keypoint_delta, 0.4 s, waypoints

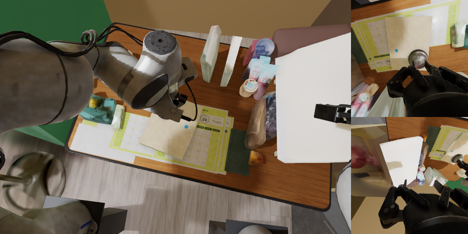R 349 483 173, 4 90 44, -99 0 10, 88. L -30 772 305, 0 100 -1, -93 1 38, 40. Camera 856, 0 95 31, 100 0 0

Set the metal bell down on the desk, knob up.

L497499495536499488462500518
